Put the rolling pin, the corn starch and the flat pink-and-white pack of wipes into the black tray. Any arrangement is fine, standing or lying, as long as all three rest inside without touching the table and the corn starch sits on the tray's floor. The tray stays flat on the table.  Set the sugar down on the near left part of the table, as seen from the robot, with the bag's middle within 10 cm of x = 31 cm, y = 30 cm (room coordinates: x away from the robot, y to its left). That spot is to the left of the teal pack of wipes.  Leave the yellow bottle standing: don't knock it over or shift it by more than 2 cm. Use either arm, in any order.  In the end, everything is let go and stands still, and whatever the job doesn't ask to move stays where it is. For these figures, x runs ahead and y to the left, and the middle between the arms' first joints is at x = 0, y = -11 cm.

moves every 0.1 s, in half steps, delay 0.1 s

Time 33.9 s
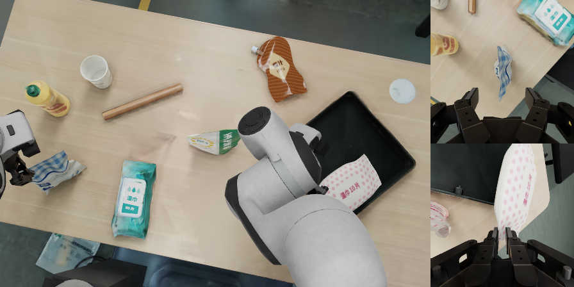C581 R562774264549580465564440453010e538635206 L393760284500600499544499410065e413627192

R570542567501496506490
R555536558
R557546557
R559556557503496503490
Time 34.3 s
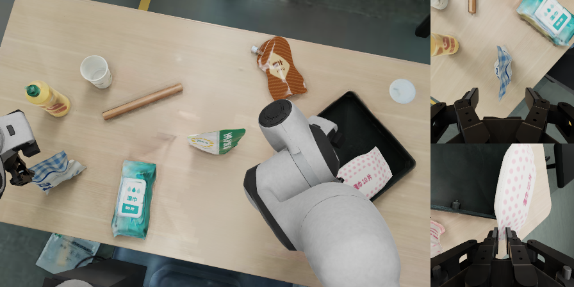C581 R571778269548581465566441453010e541638211 L393760284500600499544499410065e413627192

R564566562503494503490
R550556551
R543568548
R539578549
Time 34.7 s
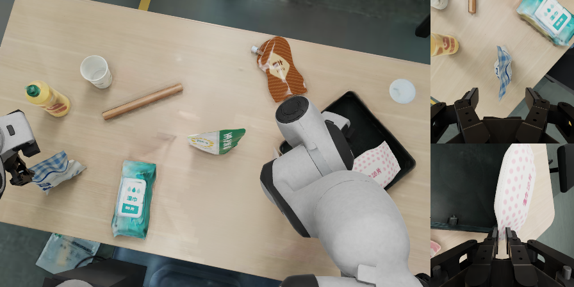C581 R579784273547582467567442453010e544642217 L393760284500600499544499410065e413627192

R540592551503496503490
R532576544
R527584539
R520590537502498502490
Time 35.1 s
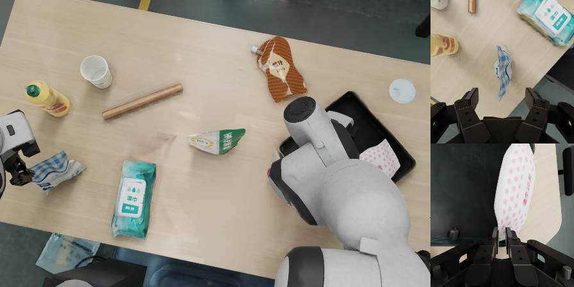C581 R583794276546583467569444454010e547648224 L393760284500600500544499410065e413627192

R516592535
R511592532
R511584530
R508572529
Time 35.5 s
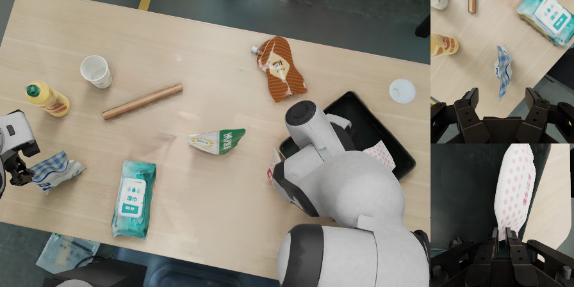C581 R585805276545583468570444455010e549655230 L393760284500600500544499410065e413627192

R508552529
R508544529
R504546528
R504552526
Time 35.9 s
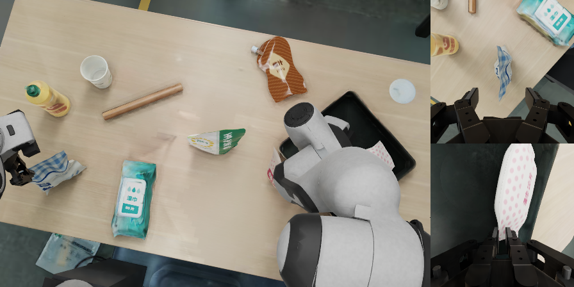C581 R585810277546583467569444454010e549659233 L393760284500600500544499410065e413627192

R504556526
R502554526
R502556526503496503490
R500558527505496503490
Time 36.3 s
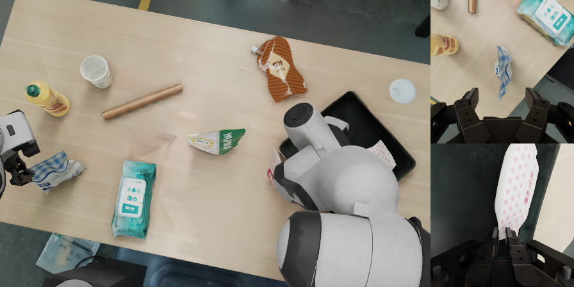C581 R586811277546582467568443454010e549660234 L393760284500600500544499410065e413627192

R500562527505496503490
R500560527505496503516
R500558527505496505516
R500558527505496505516
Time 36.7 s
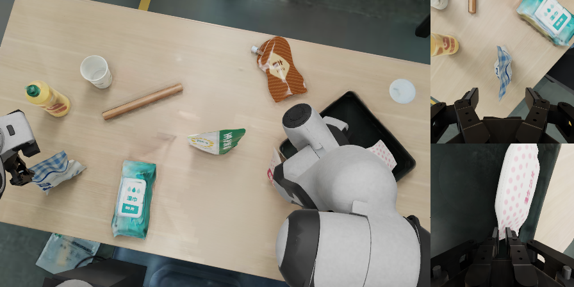C581 R585812277547582468568443454015e549661235 L393760284500600500544499410065e413627192

R503550524503498503507
R507534523
R507522525
R507514523
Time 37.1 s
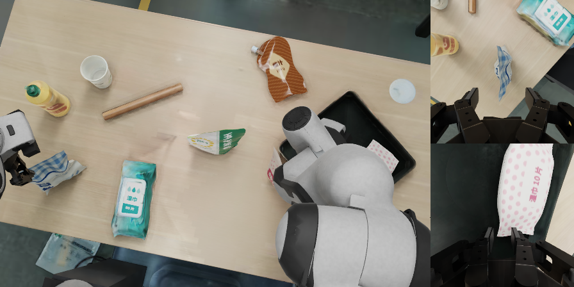C581 R585817278546583469570445454026e550664237 L393760284500600500544499410065e413627192

R503510514
R501506506
hold
hold
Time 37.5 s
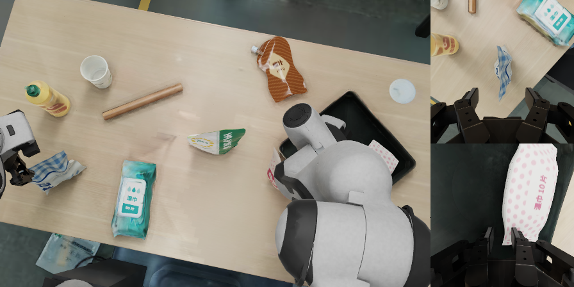C581 R586819281546584470570445454026e550666239 L393760284500600500544499410065e413627192

hold
hold
hold
hold
R500498498
R500498498
R500498498
R499498496
R500498498
R500498498
R499498496
R499498496
R499498496
R499498496
R499498496
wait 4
R500496500
R500496500
R500496500
R500496500
R500496500
hold
hold
hold
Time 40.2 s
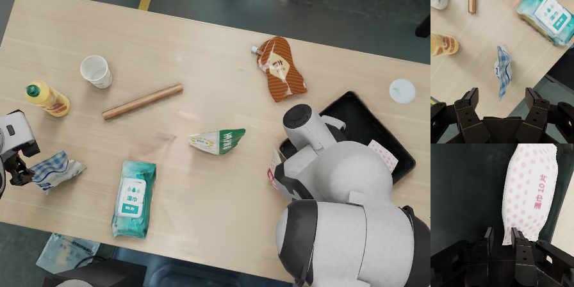C581 R586819280546584470570445454026e550666238 L393760284500600500544499410065e413627192

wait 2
R486472509
R472442520
R468400523503506503500
R466368522504512507500
R457380530502516510507
R449408540503516512507
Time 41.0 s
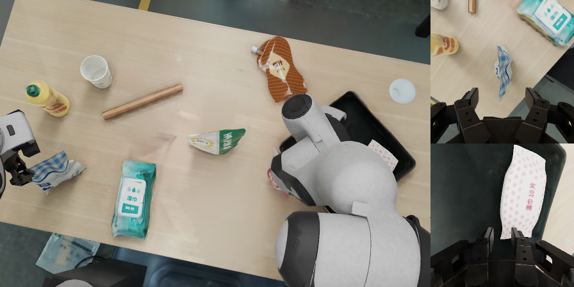C581 R583807286544585472570448452027e549659234 L393760284500600500544499410065e413627192

R441440549503516512506
R449476538500514510500
R445494549498514509500
R444502561498514511500
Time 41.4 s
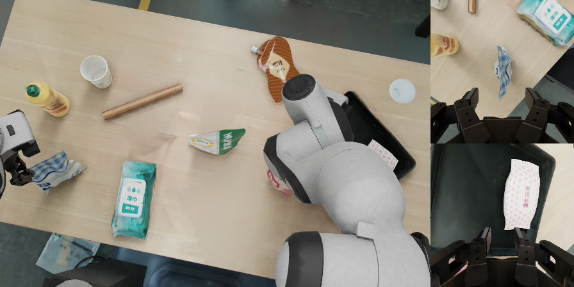C581 R576795292539588474570453446033e548653228 L393760284500600500544499410065e413627192

R436502575498516511500
R447510567498514509500
R443514569498512509506
R440520572498514511506
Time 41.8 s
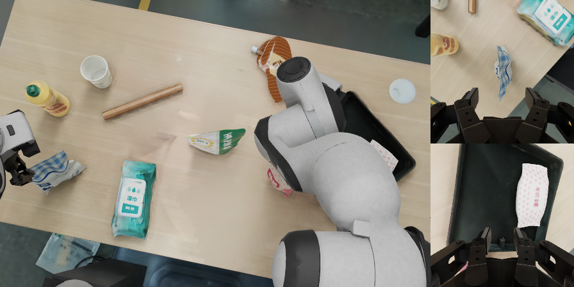C581 R570792301535590474569457442033e547654230 L393760284500600500544499410065e413627192

R431520580498516511506
R439520568498514509500
R436518571498514509500
R432518574498514509500
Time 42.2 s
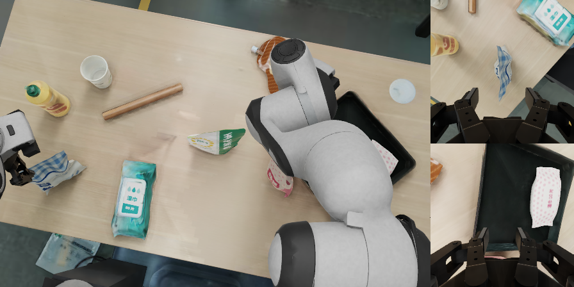C581 R563791310531592475568460438039e546658233 L393760284500600500544499410065e413627192

R425516581500516510500
R437518567500516508500
R433518568500516508507
R427520569500518508507
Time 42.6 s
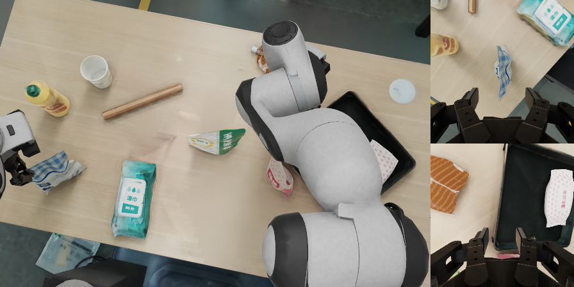C581 R556790320528593477567464435039e544662237 L393760284500600500544499410065e413627192

R418518577500518510506
R428520565498516509500
R421522562498516511500
R415526559500518510500
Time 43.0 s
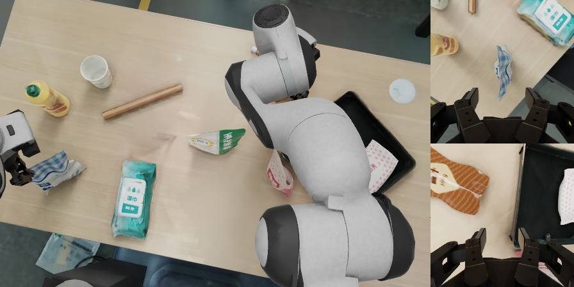C581 R549789329524595479565468431046e542667240 L393760284500600500544499410065e413627192

R405526561500518510500
R416524549500516508500
R409526542500516510506
R402530537500518510506
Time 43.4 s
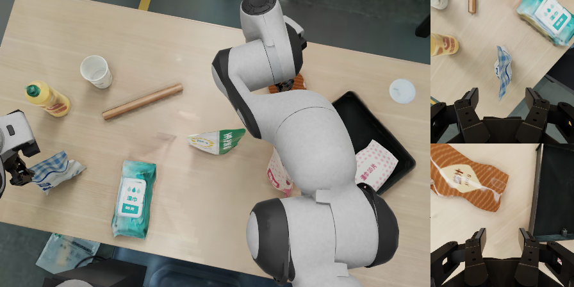C581 R540790337521596481563472427046e540673243 L393760284500600500544499410065e413627192

R391530538501518512505
R408528528498516511500
R402532521498516511500
R397534514500516510500
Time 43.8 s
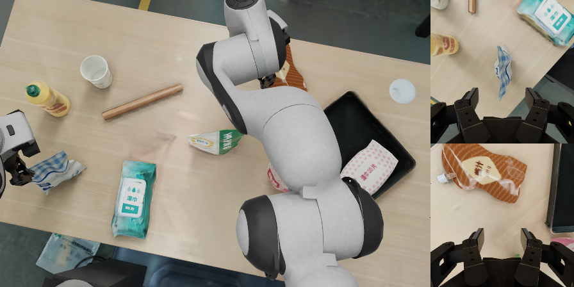C581 R529791342517597483560476424051e536678245 L393760284500600500544499410065e413627192

R388536512500518510500
R404534508500514508500
R399536505502514510504
R394540500504516511500
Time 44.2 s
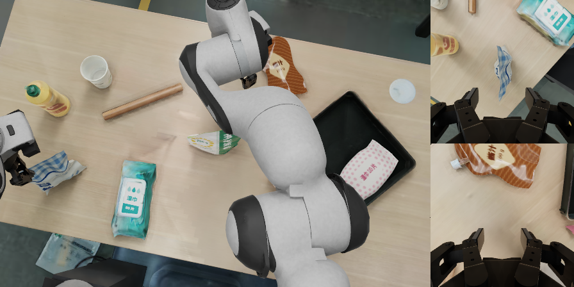C581 R517793343514598484557479421052e532681246 L393760284500600500544499410065e413627192

R385542498504518511500
R405538496502514510500
R402540490502514510500
R397540489504516511500
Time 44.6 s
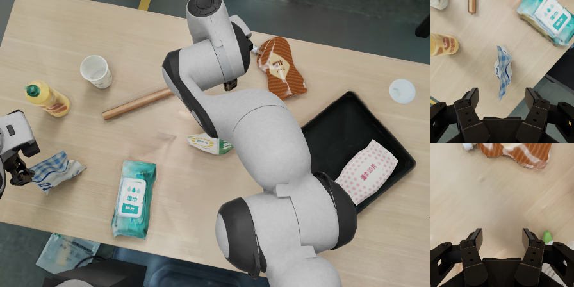C581 R505796343512598487554483418055e528682246 L393760284500600500544499410065e413627192

R389542489504516511500
R405538486502514510500
R402540482502514510500
R398540483503516512500
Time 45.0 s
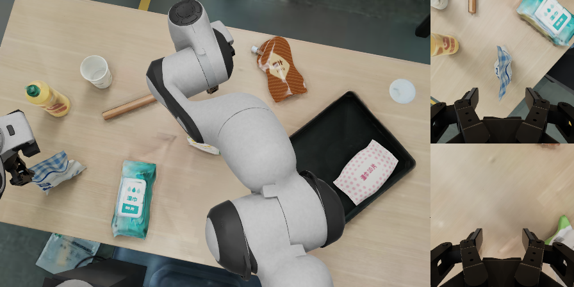C581 R494798342509599491551488415055e524684246 L393760284500600500544499410065e413627192

R389542481504516511500
R408538481502514510500
R404540480502514510500
R402540480502516510500
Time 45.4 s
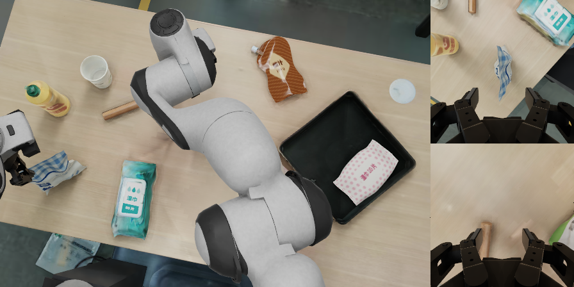C581 R482801341506600495548492412055e520685246 L393760284500600500544499410065e413627192

R396542481502516510500
R408538483502514510500
R415538486502514508500
R424536490502514508500
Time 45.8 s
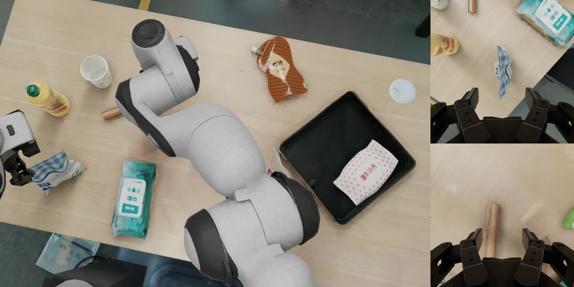C581 R470803339504600498544496410055e515686245 L393760284500600500544499410065e413627192

R433534492500514508500
R440532495499512506500
R446530497499510506500
R449530499499510506500
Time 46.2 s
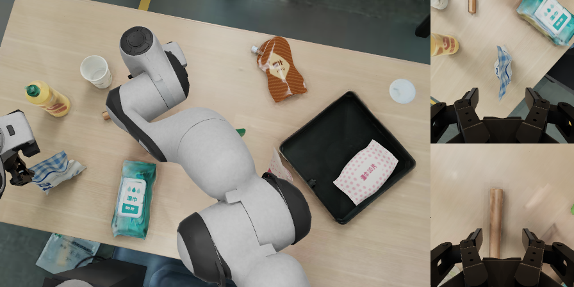C581 R464805338502600499542499409055e513688245 L393760284500600500544499410065e413627192

R453530498499510506500
R454530498499510506500
R456530497499510506500
R456528497499510504500
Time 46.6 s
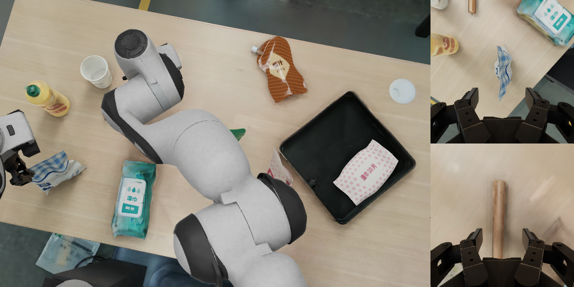C581 R460806337501600501540500408055e511689244 L393760284500600500544499410065e413627192

R461528498499508504500
R465526499499508504500
R471526500497508505500
R475524499497508505500
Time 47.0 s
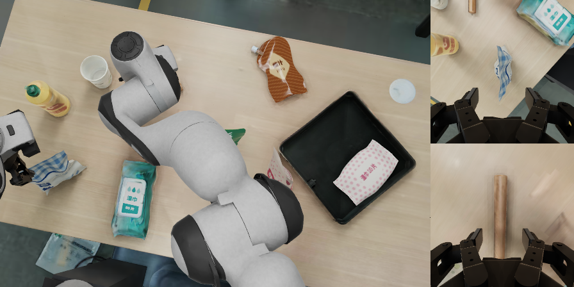C581 R458806337501600501540501408055e510690244 L393760284500600500544499410065e413627192

R475524499497508505500
R475524499497506505500
R478522501498506502500
R484514503
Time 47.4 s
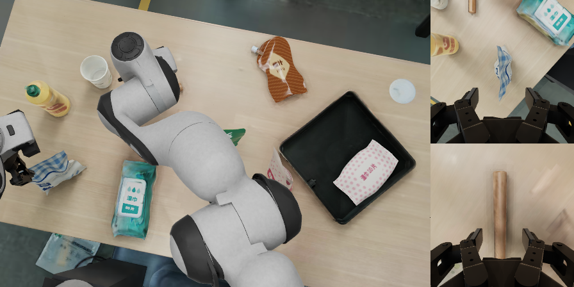C581 R456808337499600500538501407055e510691244 L393760284500600500544499410065e413627192

R491506504
R497496505
R502492502
R506492499
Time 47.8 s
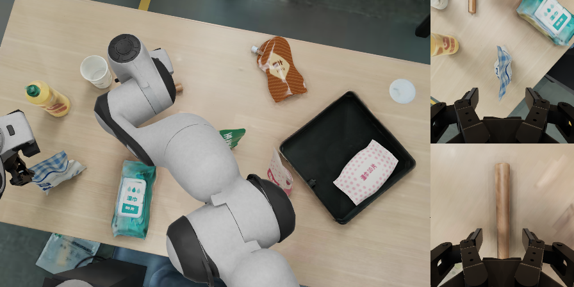C581 R454810338499600501536501407055e508694244 L393760284500600499544499410065e413627192

R507494494
R507496492
R505496493
R505496493
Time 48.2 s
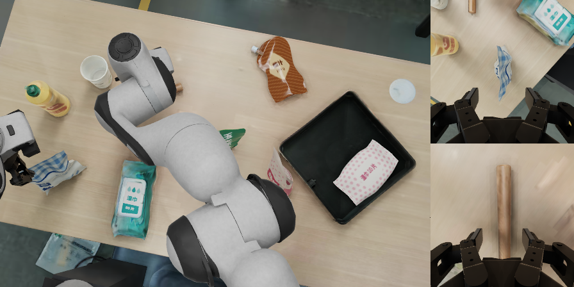C581 R454810338499600501536501407055e508694244 L393760283500600499544499410065e413627192

R503496495
R503496495
R503494495
R501496496
R501496496
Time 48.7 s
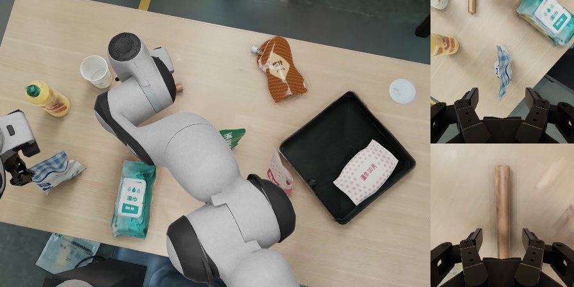C581 R455810338499600501536501407055e508694244 L393760283500600499544499410065e413627192

R501498496
R501500496
R501502496
R501502496
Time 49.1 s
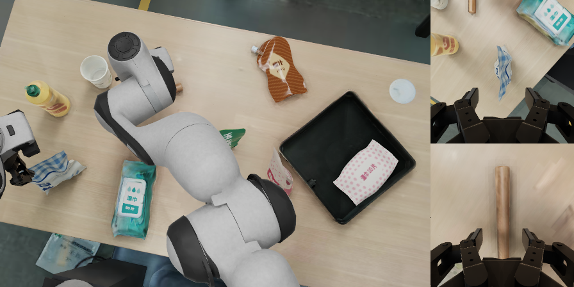C581 R455809338499600501536501407055e508694244 L393760283500600499544499410065e413627192

hold
hold
hold
hold
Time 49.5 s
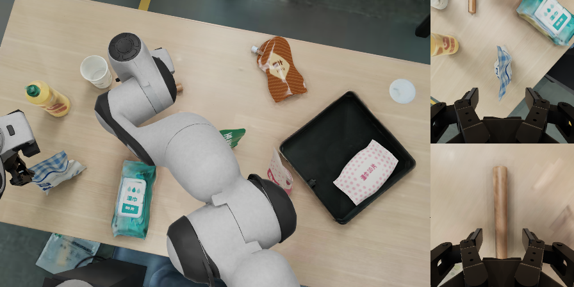C581 R455809337500600500536500407055e508693244 L393760283500600499544499410065e413627192

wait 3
R497522503
R495540503500498500500
R493550506
R491558508
R491556514
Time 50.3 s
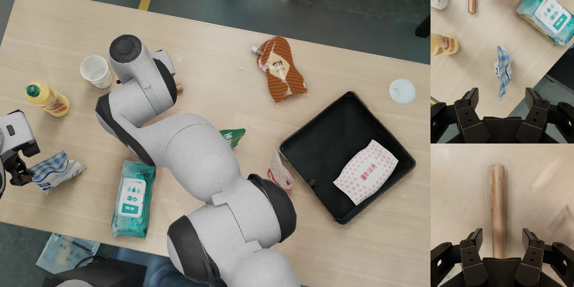C581 R455812335500600499536499407055e508694245 L393760283500600499544499410065e413627192

R488550519
R489542523
R487532523
R487530523504496499500
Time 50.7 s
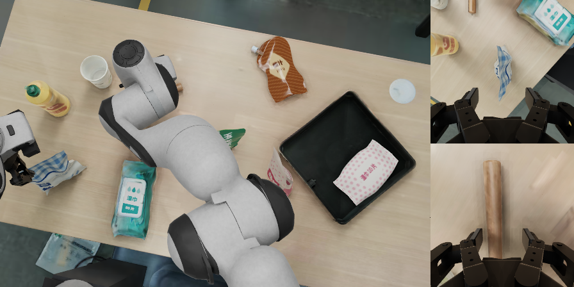C581 R456817335500600498536498407055e508698245 L393760283500600499544499410065e413627192

R486530521504496499500
R488532521
R490532519
R490528519504496499487
